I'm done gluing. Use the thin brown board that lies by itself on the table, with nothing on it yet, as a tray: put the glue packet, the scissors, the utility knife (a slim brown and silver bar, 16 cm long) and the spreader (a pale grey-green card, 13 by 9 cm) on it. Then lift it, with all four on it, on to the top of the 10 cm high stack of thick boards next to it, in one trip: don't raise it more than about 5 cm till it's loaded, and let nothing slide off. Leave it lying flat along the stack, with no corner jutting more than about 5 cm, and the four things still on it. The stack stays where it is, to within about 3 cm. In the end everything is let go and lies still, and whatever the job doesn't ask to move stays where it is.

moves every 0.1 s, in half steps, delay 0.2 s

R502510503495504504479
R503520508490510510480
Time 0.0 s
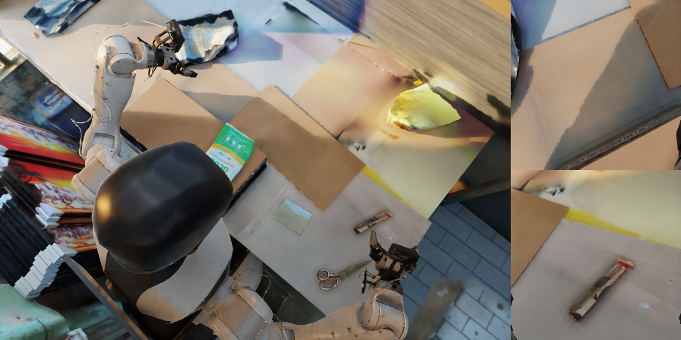C574 R610740270533528590594500466121e522755189 L450734421574557536544500410120e374742343

R503532515485514513487
R504536519481516514500
R504540522479516518500
R504540522479516518500
R505540521477518517500
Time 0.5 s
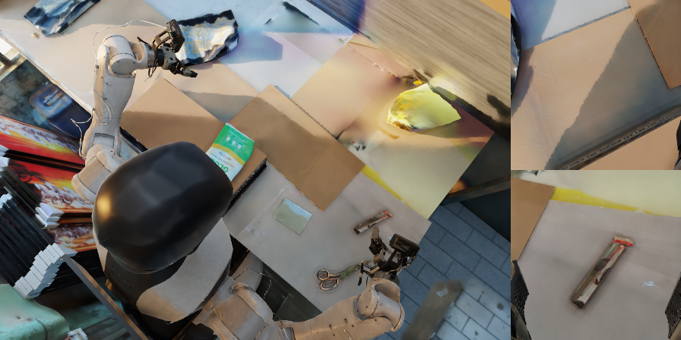C574 R612748272539543581589506454101e523755190 L450734421574557536544500410120e374742343

R504540522477518517500
R505540524479518518500
R507542522479518518500e545474507
R507542522479518518500e551466505
R506544518476518518500
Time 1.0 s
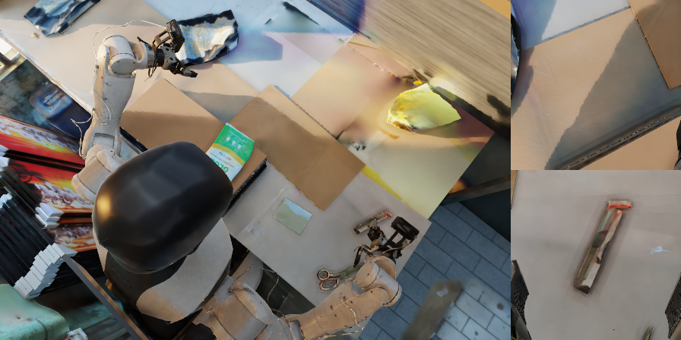C574 R614759276543563565578509439101e530754194 L450734421574557536544500410120e374742343

R507544520477518519500
R508542521479518518500
R508540521479518518500e553462531
R507536522480518517500e553456528
R509522508484510509500
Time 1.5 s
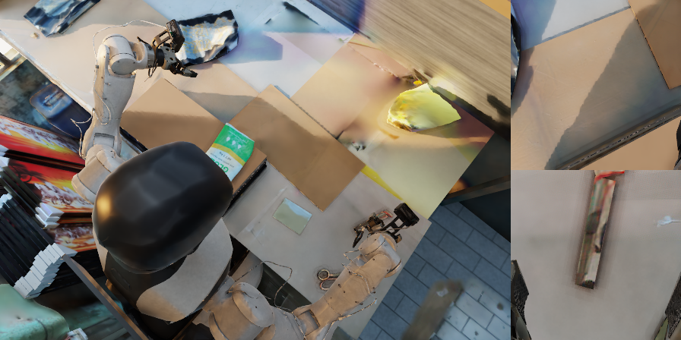C574 R615772281539583540562508422101e542747201 L450734421574557536544500410120e374742343

R507518510489508508500
R506520508490510510500
R501518512492508509500e526472515
R502514509493508508500e526466505
R507508500492504503500
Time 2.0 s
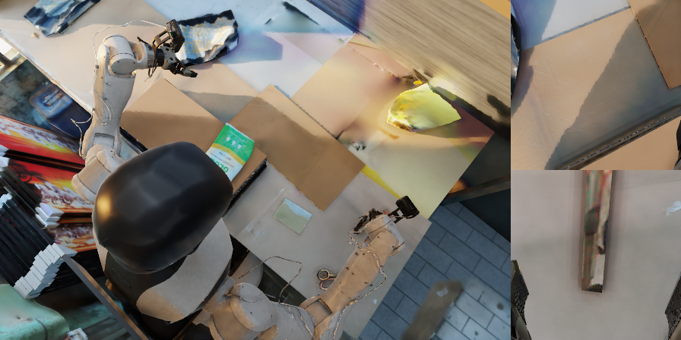C574 R616778284533591526553505415101e549741208 L450734421574557536544500410120e374742343

R507508502494504502500
R502512503494506505500
R500514507493506508500e519474513
R502510506495504506500e522468506
R508502497
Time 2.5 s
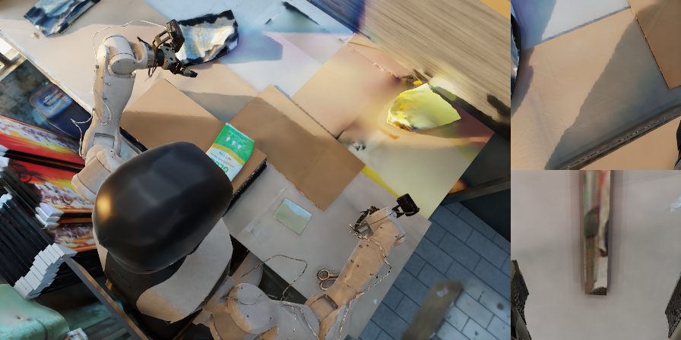C574 R617782285530593519548503412101e553737210 L450734421574557536544500410120e374742343

R504500499
hold
hold
R500522500499500498460
R497544500499502498460
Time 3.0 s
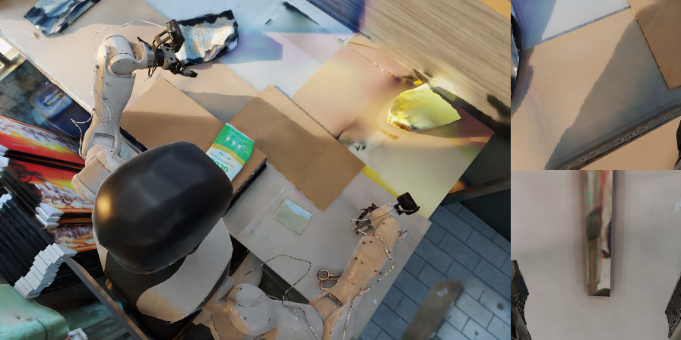C574 R617782285529594517547501412101e555734211 L450734421574557536544500410120e374742343

R492558499498500501467
R494554499498500501486e496504495
R496546498500500500495e500498493
R501532494
R499526496
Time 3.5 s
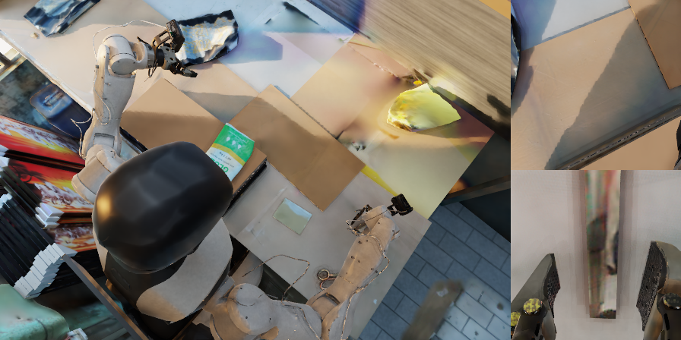C574 R616793286529594517547501412057e554736211 L450734421574557536544500410120e374742343

R499524498
R496522501
R497520500
R497514500e504492499
R497510500e506490498
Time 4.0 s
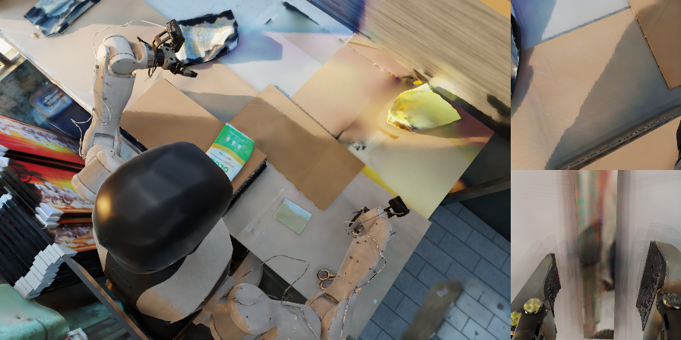C574 R617798285530594517546501411057e553736211 L450734421574557536544500410120e374742343

R503506498
R502508499
R500508500
R497510500
R497512500
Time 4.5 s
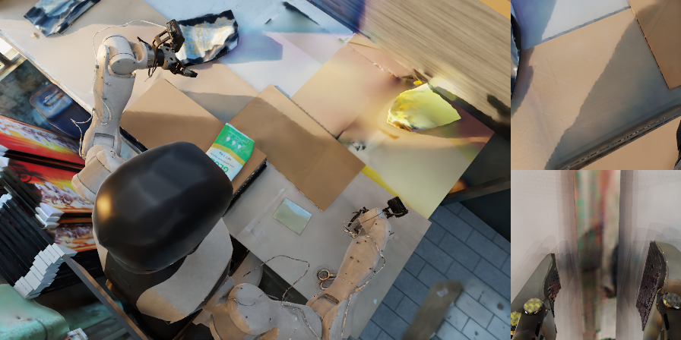C574 R617800285530594517547501412057e554736211 L450734421574557536544500410120e374742343

R496512498
R495512496
R495512496
R495512496
R495512496
R495512496
R494512495
R494512495
R494512495
R494512495
R494512495
R494512495
R494512495
R494504495498500504460
R494494495498500504460
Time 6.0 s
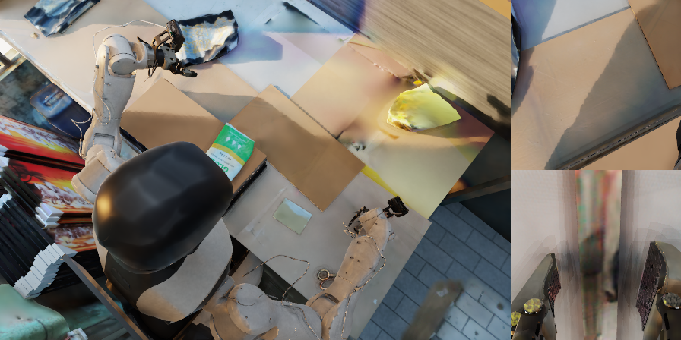C574 R617800286531594517547501412057e554736211 L450734421574557536544500410120e374742343

R496496495498500501465
R499498498499500498480
R500498500500500500480
R500494500500500500480
R493482515500492500490
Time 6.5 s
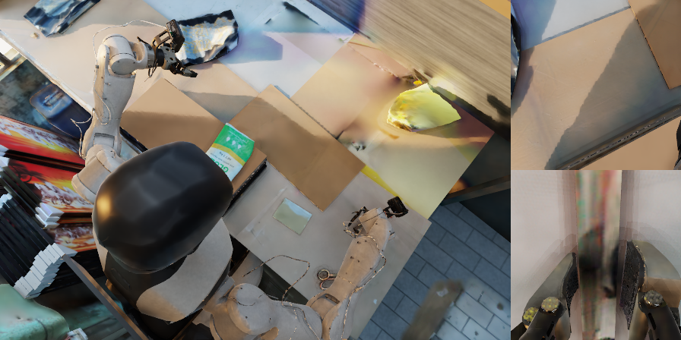C574 R616800285530594517547501411030e554735211 L450734421574557536544500410120e374742343

R489472528500486500490
R480464547500478500490
R474464559500472500490e515480521
R480474547502478499490e513480515
R483484547500476497490
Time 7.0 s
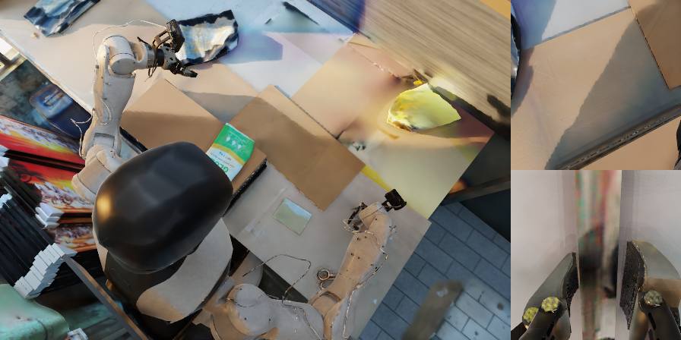C574 R613795291527594519557501418030e555734213 L450734421574557536544500410120e374742343

R475494558499470498490
R477496549500478500490
R478498548500478500490
R477500557500472500490
R477500549500478500490
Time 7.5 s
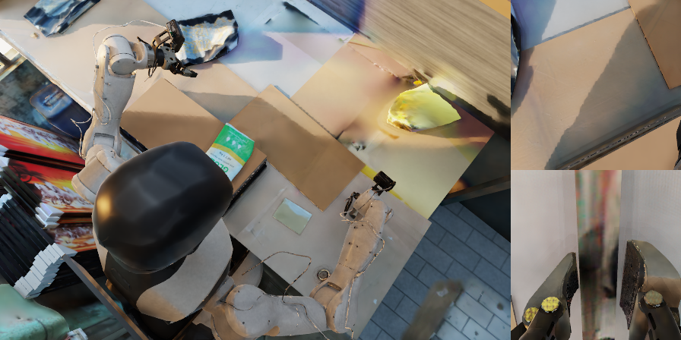C574 R608792304522594525573501432030e557732220 L450734421574557536544500410120e374742343

R478498548500478500490
R475498558500470500490e505484541
R480498550500478500490e505484534
R481496549499478498490
R475498558500470500490
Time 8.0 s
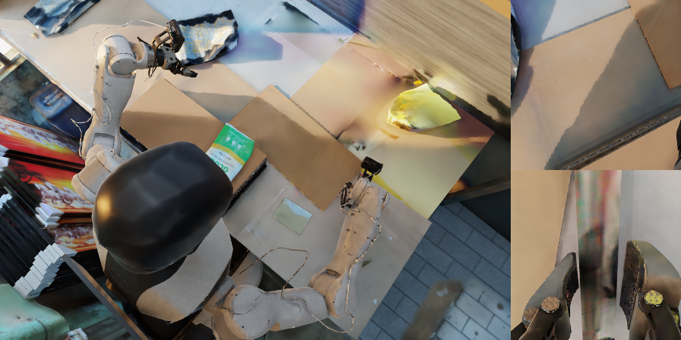C574 R601792317515594530587501451030e557730229 L450734421574557536544500410120e374742343

R477498549502478499490
R481498549502480499490
R475502558500472500490
R477498549500478500490
R482500540500482500490
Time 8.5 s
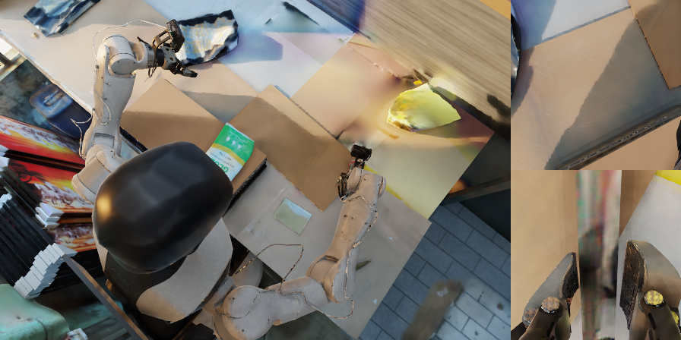C574 R596792330509594532596501472030e556728239 L450734421574557536544500410120e374742343

R487506537500482500490
R484506539500484500490
R489504528500488500490
R495510516500492500490
R498516507
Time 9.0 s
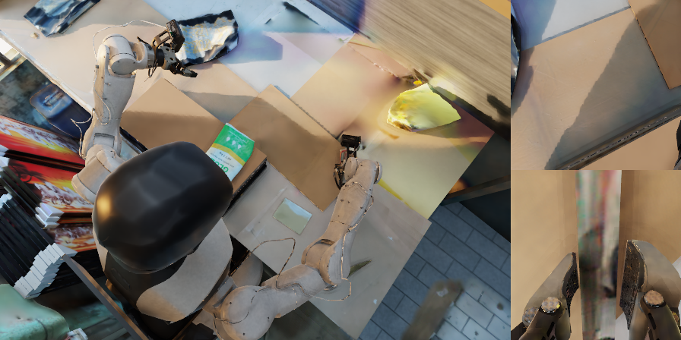C574 R591793340503594534599501488030e553726249 L450734421574557536544500410120e374742343

R498518504
R496516505499498498490
R495516504
R497510502
R498510501
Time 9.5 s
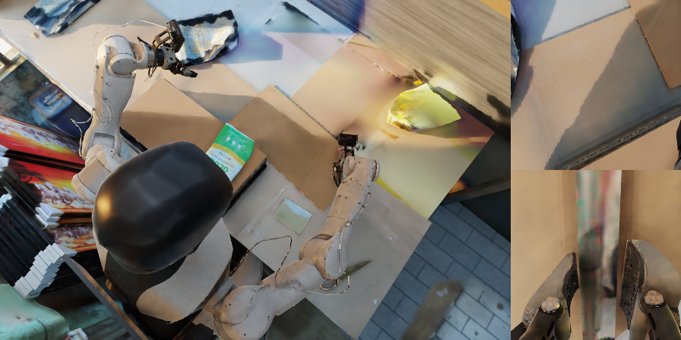C574 R591796342502594534600501491030e551725253 L450734421574557536544500410120e374742343

R498512501
R498510501
R499506498
hold
hold
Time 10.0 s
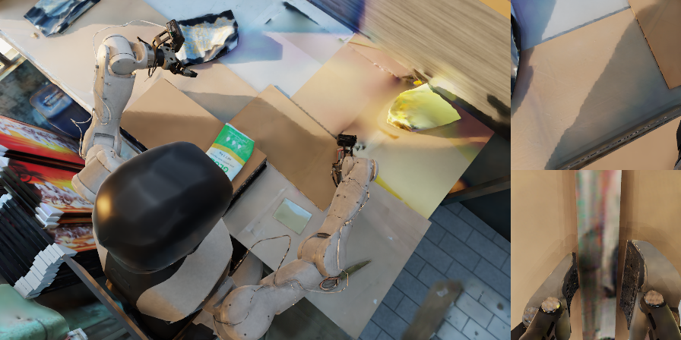C574 R591799342502594533600501491030e550726254 L450734421574557536544500410120e374742343

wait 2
R500500500500498500527
R500500500500498500527
R500500500500500500521
R500500500500500500505
hold
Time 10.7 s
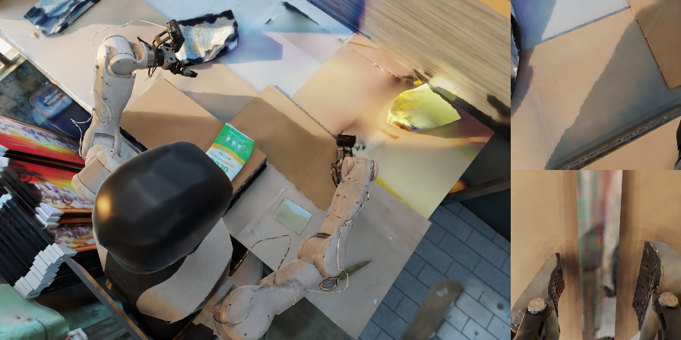C574 R590799342502594533600501492053e550726254 L450734421574557536544500410120e374742343

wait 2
R498478501
R496456501
R469462505503516500500
R442480508503528500500
R442500505501516502500
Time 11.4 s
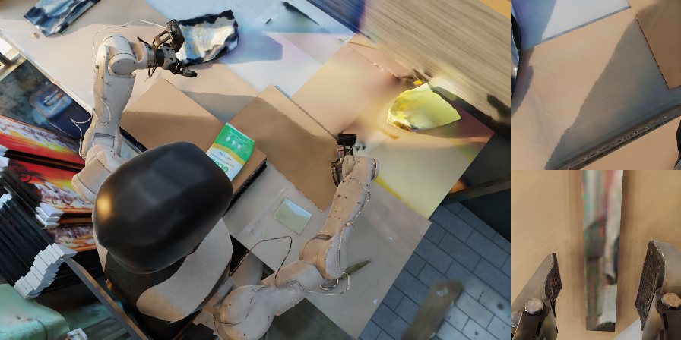C574 R589794342503594533599500489055e551726252 L450734421574557536544500410120e374742343

R442502505501518502500
R440502502500528500500
R438504506500520500500
R438508506501520502500
R432510505500526503500
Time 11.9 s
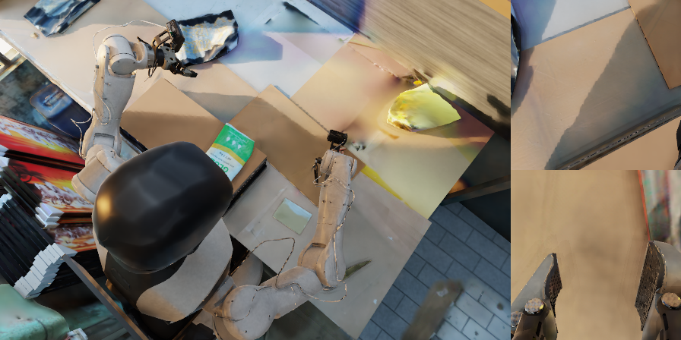C574 R575793343511594532594500467055e551731247 L450734421574557536544500410120e374742343

R445524503498516501500e491510504
R470534503500504500500e495506504
R493530498
R499520498
R497512500
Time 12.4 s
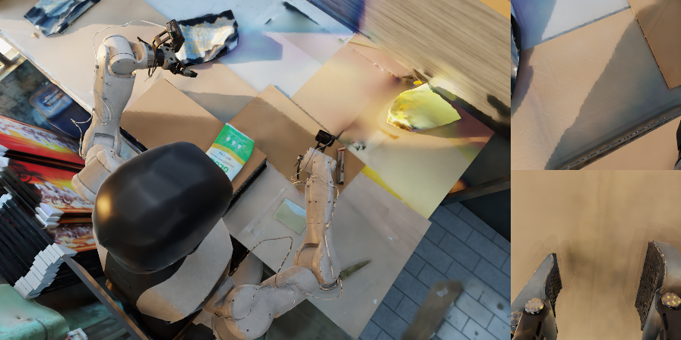C574 R565798344515594531589500454055e548735247 L450734421574557536544500410120e374742343

R497510500
R497512500
R496514498
R496518495
R495520494
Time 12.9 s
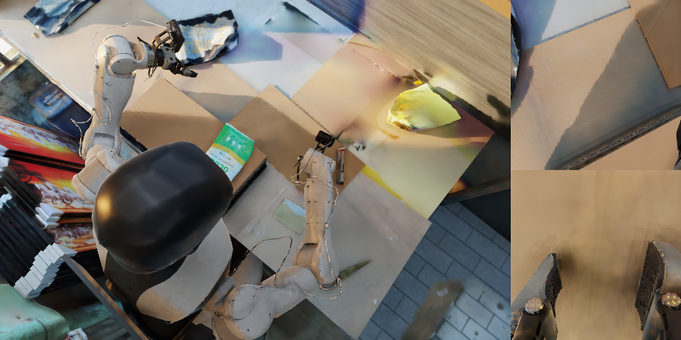C574 R565799345516594531589500454055e548735248 L450734421574557536544500410120e374742343

R505520484e508494491
R513518473e513494483
R500500500500500500500
R500500500500500500500
R486502508
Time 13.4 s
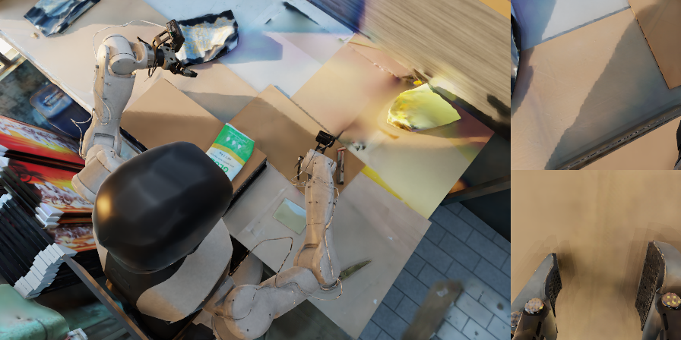C574 R566799345516593533589501454055e548735247 L450734421574557536544500410120e374742343

R491504504
R492502503
hold
hold
hold
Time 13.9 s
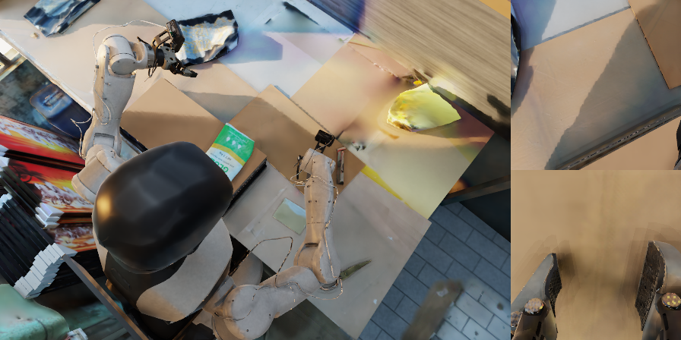C574 R565799346515593533589502454055e548734248 L450734421574557536544500410120e374742343

hold
R497506500497500502500
R499508498494502502500
R499510498
R498512497
R505512489
R511510482
R523510473
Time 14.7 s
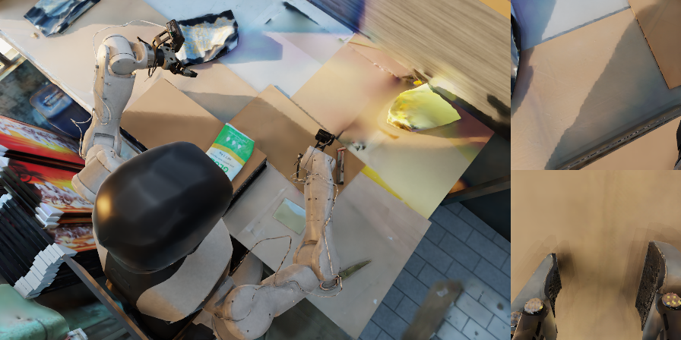C574 R565799347515594531588502453056e548734249 L450734421574557536544500410120e374742343

R532510466
R538512460
R500500500500500500500
R500500500500500500500
R482502509
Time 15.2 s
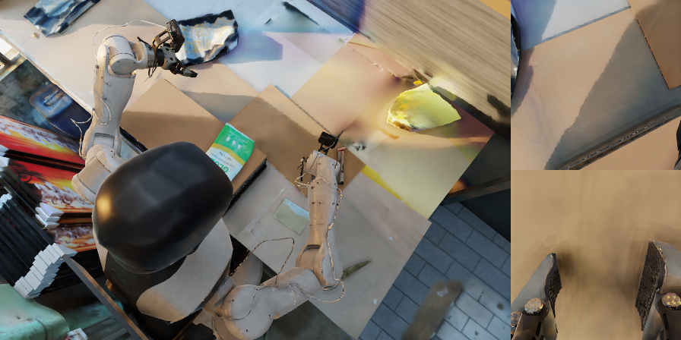C574 R568799343515594532589502454055e550734246 L450734421574557536544500410120e374742343

R496502501
hold
hold
hold
hold
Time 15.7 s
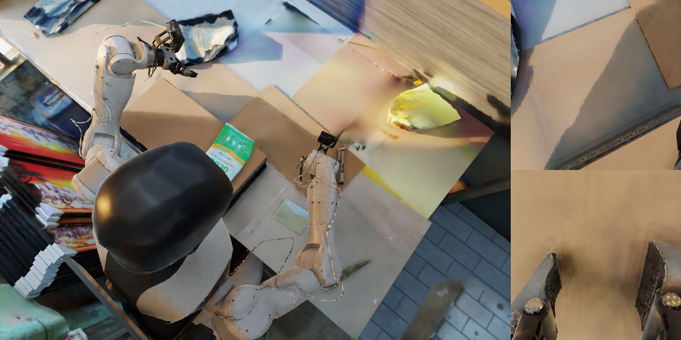C574 R567799344514594532589502455056e550734246 L450734421574557536544500410120e374742343

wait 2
R501482494
R502464489
R512442469502504499500
R518430450502506499500
R521448437503508498500
R519472434503510498500
R515488432500510500500e524484435
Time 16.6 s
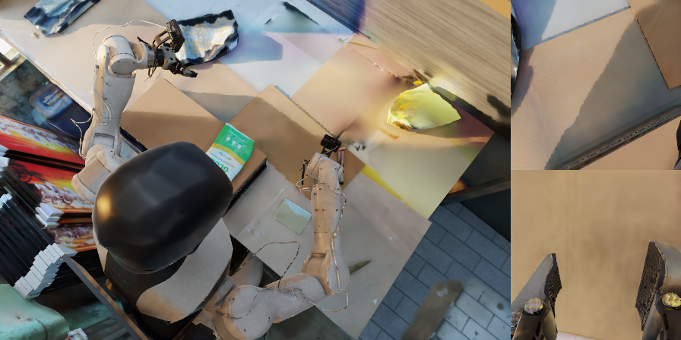C574 R568790336515594530588502452056e554731239 L450734421574557536544500410120e374742343

R514490435501512502500e521478435
R520486433503512498500
R517488433500510497500
R515490432500510497500
R515490432502512499500
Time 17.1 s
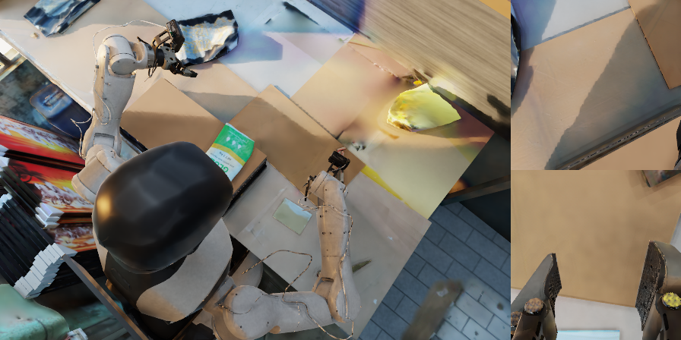C574 R571788318518594529582502443056e559728222 L450734421574557536544500410120e374742343

R516490434502510499500
R516490434502510499500
R517488433502512499500
R517490433502512499500
R517488433502512499500
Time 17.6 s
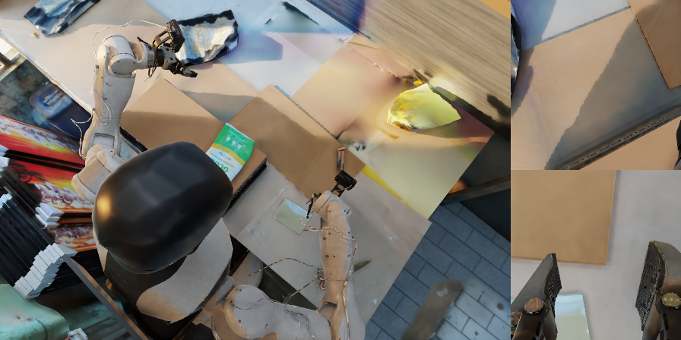C574 R574787301520594526577502436056e559725206 L450734421574557536544500410120e374742343

R516490431500512497500
R516488434500510497500
R515490432502510499500
R518488430500512497500
R518490430500512497500
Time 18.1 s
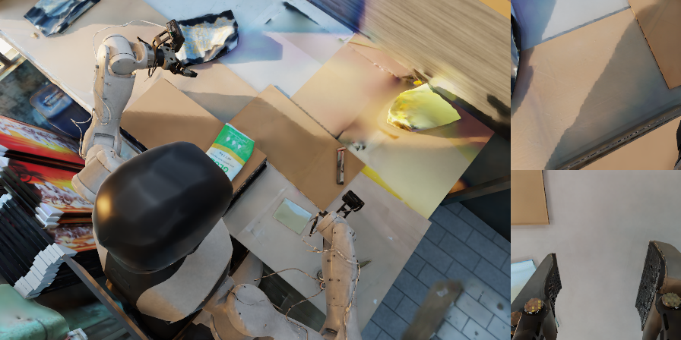C574 R577786284522594524570502428056e556719191 L450734421574557536544500410120e374742343

R516490434500512497500
R517490428499512498500
R516490431499510498500
R519488431500510497500
R516488431500510497500
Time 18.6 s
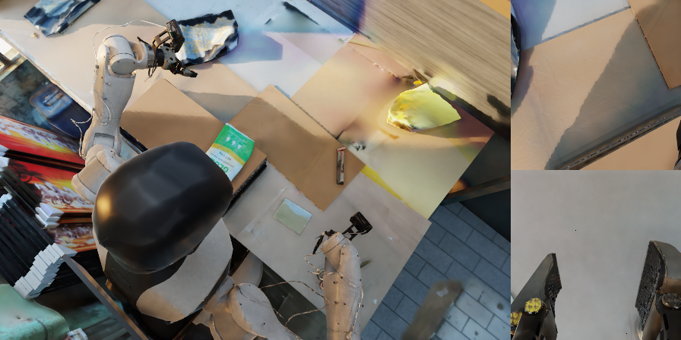C574 R580785266525595521561502421056e552707177 L450734421574557536544500410120e374742343

R518490430498510497500
R513494433499510498500
R512492442499510498500
R512492452499508498500
R510492466500504497500
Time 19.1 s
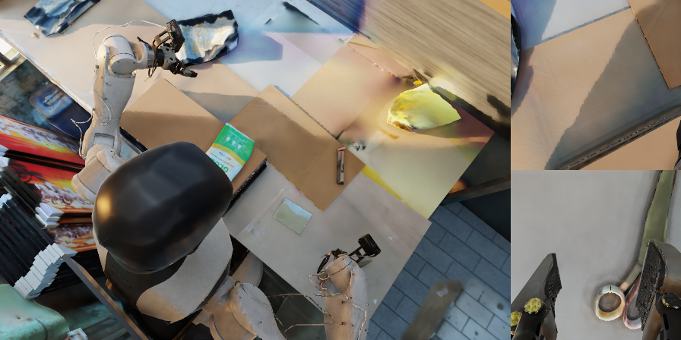C574 R583783249527595519554502416056e545691169 L450734421574557536544500410120e374742343

R508492477
R506494481500504497500
R505494484
R504494485
R506492488502502499500
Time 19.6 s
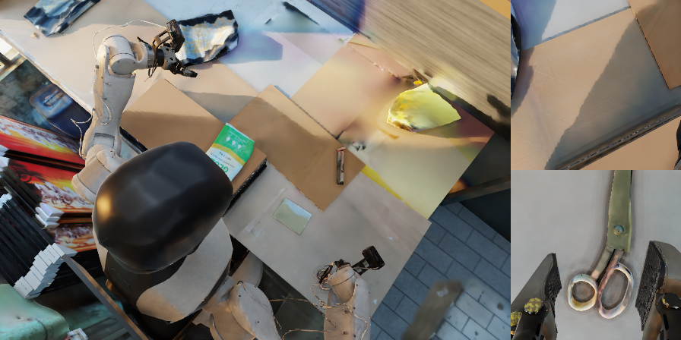C574 R584783241528594517550501413056e542684166 L450734421574557536544500410120e374742343

R506492488
R506494488500502497500e496480501
R506494488e496480501
R504494495
R503494500
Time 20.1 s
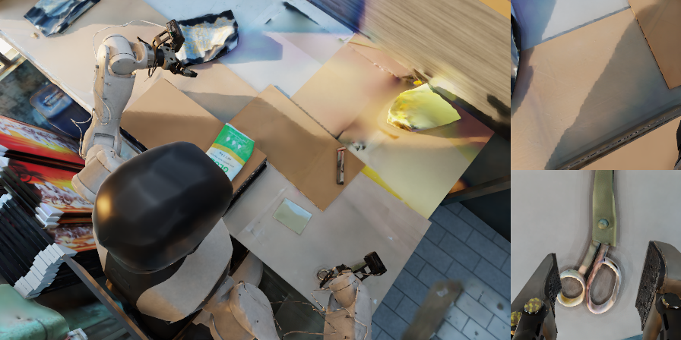C574 R585783237528594517548501412056e540681166 L450734421574557536544500410120e374742343

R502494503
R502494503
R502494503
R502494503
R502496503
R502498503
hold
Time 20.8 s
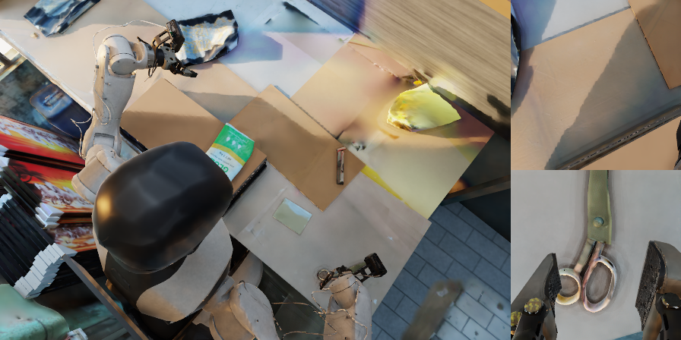C574 R585782236529594517548501412056e540680166 L450734421574557536544500410120e374742343

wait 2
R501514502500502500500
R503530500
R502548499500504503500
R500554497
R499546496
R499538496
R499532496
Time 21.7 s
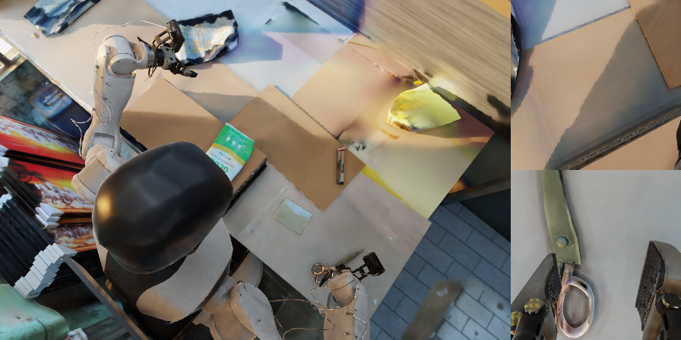C574 R586790237529594517547501411056e543685167 L450734421574557536544500410120e374742343

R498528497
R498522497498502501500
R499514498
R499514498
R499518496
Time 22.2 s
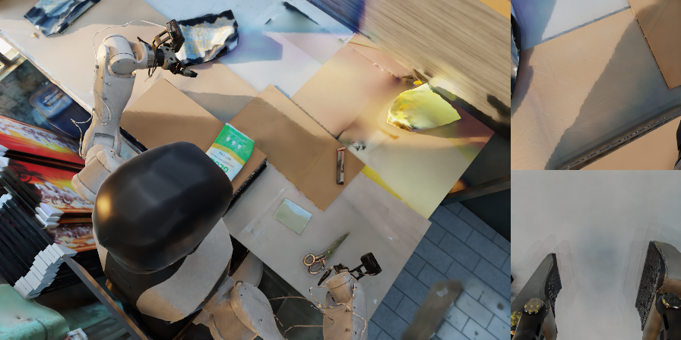C574 R586796237529594517546501411056e545689168 L450734421574557536544500410120e374742343

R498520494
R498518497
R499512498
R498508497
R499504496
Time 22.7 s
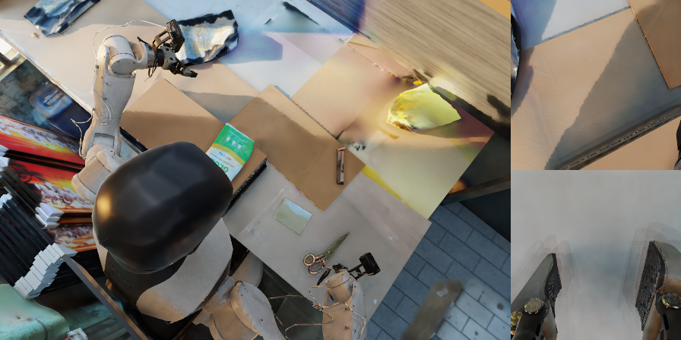C574 R586799237529594516546501411056e545691169 L450734421574557536544500410120e374742343

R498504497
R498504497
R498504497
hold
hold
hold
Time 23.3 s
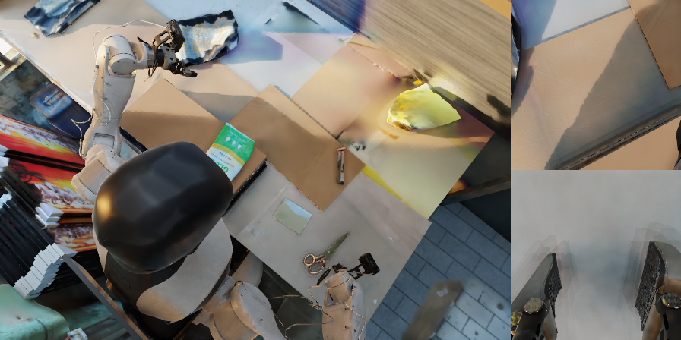C574 R586800237529594516546501411056e545691169 L450734421574557536544500410120e374742343

hold
R500478500
R501456502
R486456528502488499500
R469472553502478499500
R465484553502478499500
R466492555502478499500
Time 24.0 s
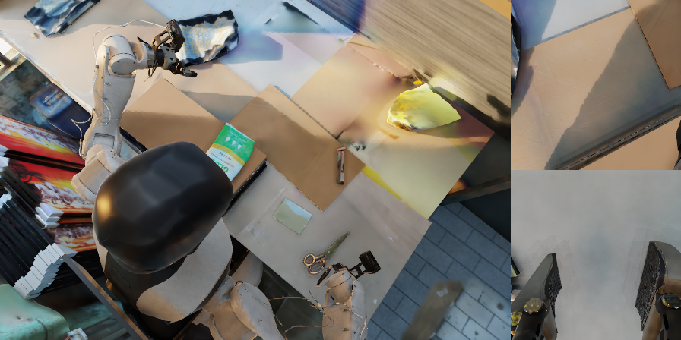C574 R584794240528594517550500413056e545689169 L450734421574557536544500410120e374742343

R463496554501476502500
R465498553501478502500
R477498537500486500500
R482508526501490502500
R485516521501492502500
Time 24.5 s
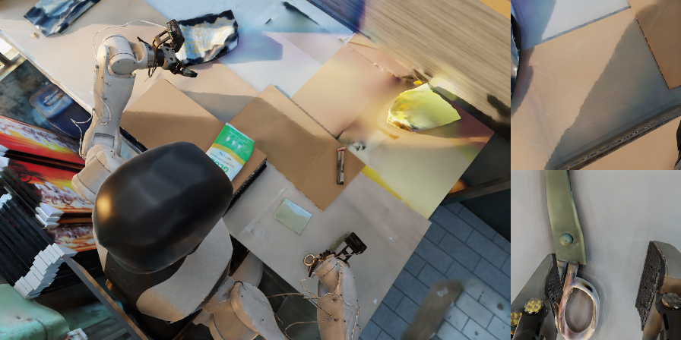C574 R576793252525594522566500425056e547695171 L450734421574557536544500410120e374742343

R487518517500492500500
R489514513
R494514505
R498514501
R500516500
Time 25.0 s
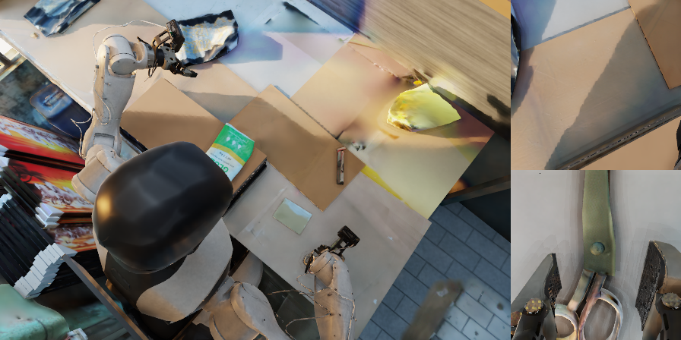C574 R573796257524594524570501429056e549700172 L450734421574557536544500410120e374742343

R498516501
R497516500
R499510498
hold
hold
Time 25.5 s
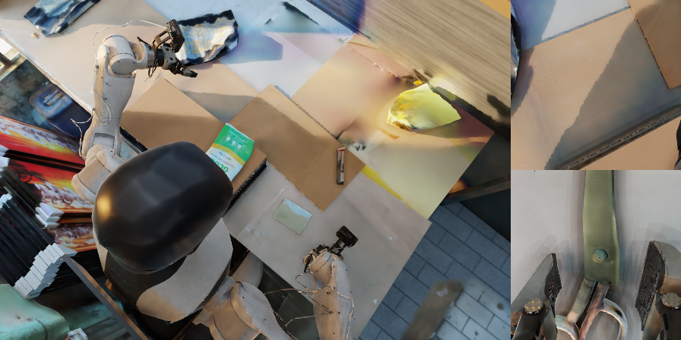C574 R573800257523594524570501429056e549702173 L450734421574557536544500410120e374742343

hold
hold
R500498500500500500460
R500498500500500500460
R500500500500500500466
R500500500500500500485
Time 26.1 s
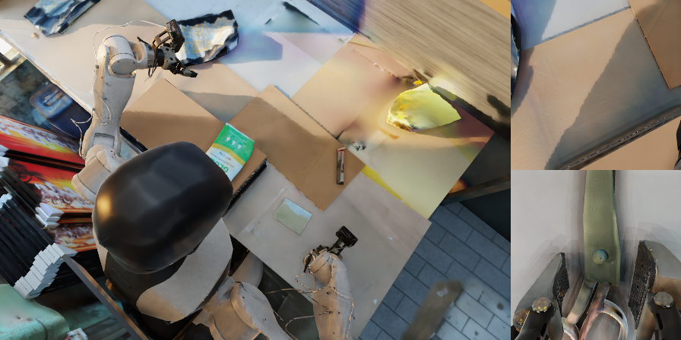C574 R573800257523594524571501429035e549702173 L450734421574557536544500410120e374742343

R500498500500500500486
R502496499500500500486
R500488500500500500486
R500480500
R501468504
R504458505
